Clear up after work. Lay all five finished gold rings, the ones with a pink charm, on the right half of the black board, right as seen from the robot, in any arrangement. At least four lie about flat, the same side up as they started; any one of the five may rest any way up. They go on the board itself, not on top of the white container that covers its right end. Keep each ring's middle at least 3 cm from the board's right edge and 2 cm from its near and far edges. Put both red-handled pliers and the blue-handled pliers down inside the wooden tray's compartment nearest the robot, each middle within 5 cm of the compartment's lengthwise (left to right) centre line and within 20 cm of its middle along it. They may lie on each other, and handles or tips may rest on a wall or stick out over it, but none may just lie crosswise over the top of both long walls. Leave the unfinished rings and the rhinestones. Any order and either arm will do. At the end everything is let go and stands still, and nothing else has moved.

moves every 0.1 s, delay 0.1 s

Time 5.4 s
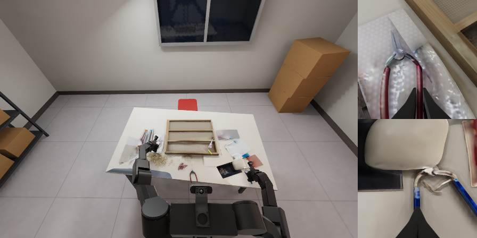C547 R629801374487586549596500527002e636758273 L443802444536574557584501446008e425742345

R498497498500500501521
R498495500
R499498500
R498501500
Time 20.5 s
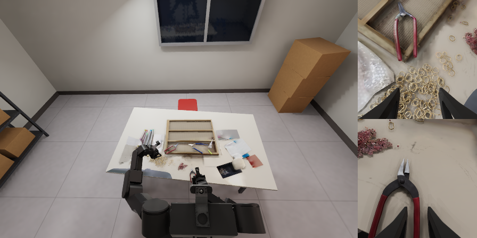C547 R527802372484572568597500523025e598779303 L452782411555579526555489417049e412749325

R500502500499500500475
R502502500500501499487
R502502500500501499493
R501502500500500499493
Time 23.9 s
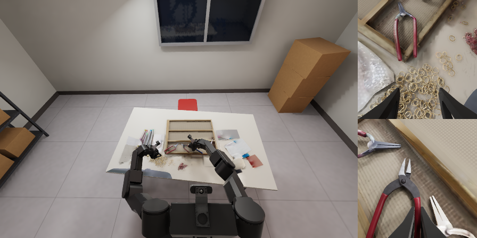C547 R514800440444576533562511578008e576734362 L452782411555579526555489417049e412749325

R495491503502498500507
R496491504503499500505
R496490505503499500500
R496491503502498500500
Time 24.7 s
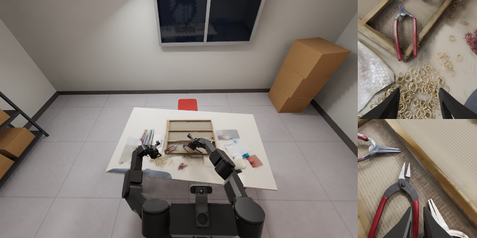C547 R514798441445576534561510579014e576733363 L452782411555579526555489417049e412749325

R498500499
R498500499
hold
hold
hold
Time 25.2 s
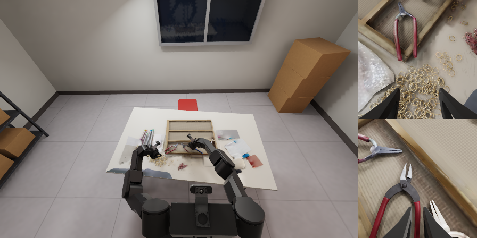C547 R513798441444576534561510579014e576733363 L452782411555579526555489417049e412749325

R500492500
R500484500
R500476497499503500521
R508476495497508499521
R508489485492514497513
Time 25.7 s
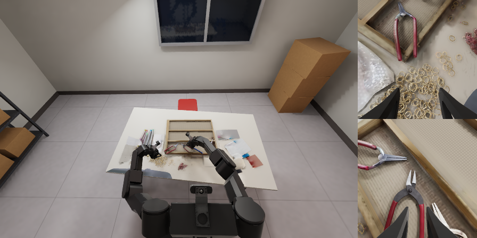C547 R512791441449579534563508577027e578734362 L452782411555579526555489417049e412749325

R505503476487518495500
R498507470486518495500
R499505472487519495500
R497502473487519495500
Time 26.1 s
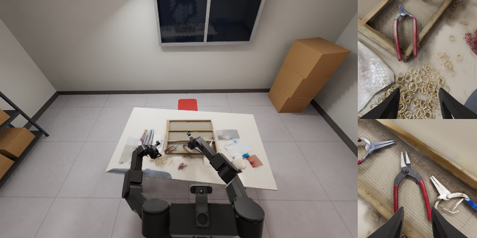C547 R517791433468590531583511555034e581741358 L452782411555579526555489417049e412749325

R494503472487518494500
R494505472486518494500
R497507472486519493500
R499510473486519492500
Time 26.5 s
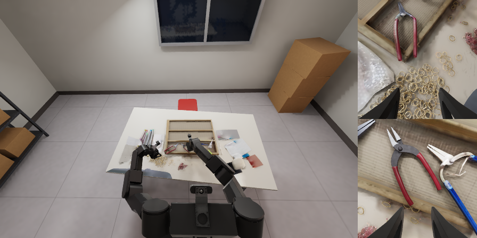C547 R517790424486597520596509526034e576744357 L452782411555579526555489417049e412749325

R498511472485518492500e484491506
R500517479488514494500e487489507
R506518492493509493500
R508517501496506496500
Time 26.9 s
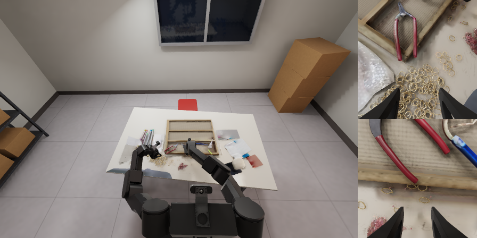C547 R516794414498600504600502503034e570742358 L452782411555579526555489417049e412749325

R505520503498503498500
R504517503e497492504
R505515502497502500500e498490506
R511507507500501497500
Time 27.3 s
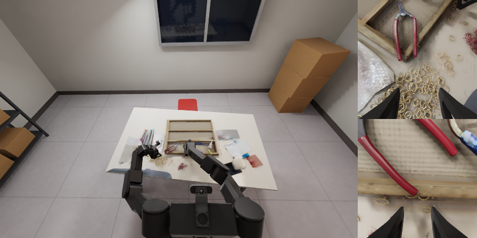C547 R515801414498600502600502500034e567741359 L452782411555579526555489417049e412749325

R510503508
R506503503
R505503502
R503501501e501495503
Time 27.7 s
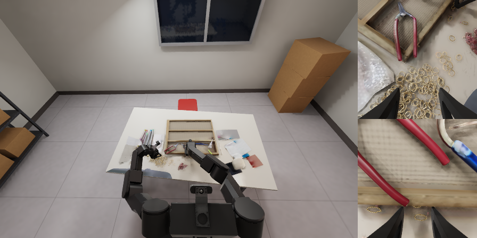C547 R517802416500600503600500500034e567739360 L452782411555579526555489417049e412749325

R503501501
R506500503
R506500503
R506501502
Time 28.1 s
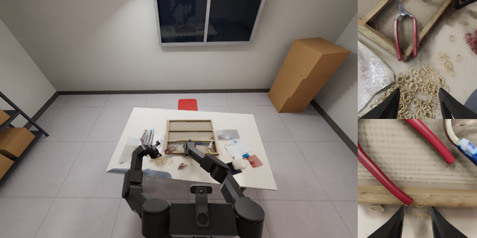C547 R516802416499600502600501500034e566739360 L452782411555579526555489417049e412749325

R504501502
R503500502
R503500501
hold
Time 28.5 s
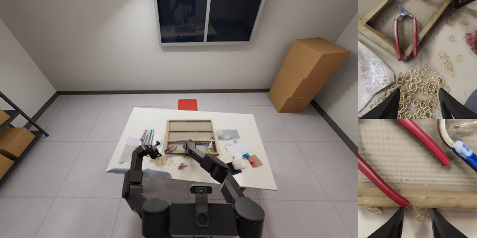C547 R517802416500600502600500499034e567738360 L452782411555579526555489417049e412749325

hold
hold
hold
hold
hold
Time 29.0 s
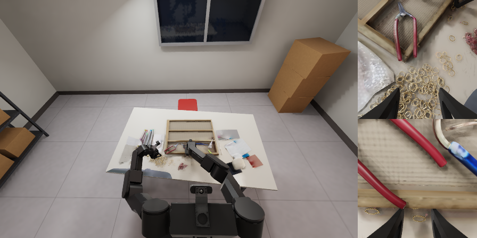C547 R518802416500600502600500499034e567738361 L452782411555579526555489417049e412749325

hold
R499501501
R500502503
R500504502
R500504500
R498504499e498493504
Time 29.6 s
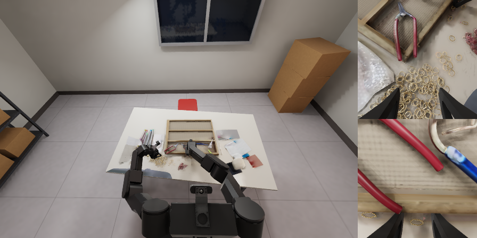C547 R519803417500600502600500499034e567738361 L452782411555579526555489417049e412749325

R498504498e499492504
R505504501501499497500
R506505500
R505505499
